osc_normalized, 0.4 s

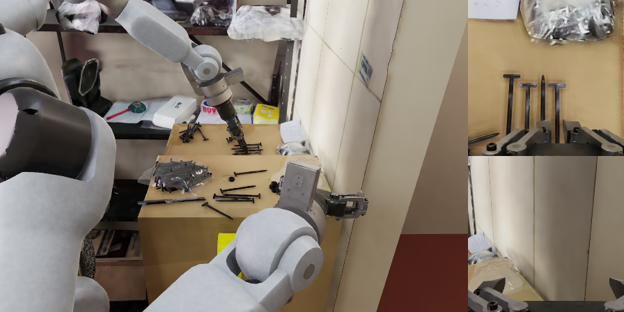R 425 -334 198, 93 28 -24, 28 -96 -1, 102. L 663 87 15, 32 -27 -91, -64 -77 0, 13. Camera -141 -630 595, 63 60 -49, 69 -72 1

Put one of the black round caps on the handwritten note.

[0.000, 0.000, 0.000, 0.000, 0.000, 0.000, -1.00, -0.018, -0.024, 0.311, -0.019, -0.011, -0.067, 0.60]
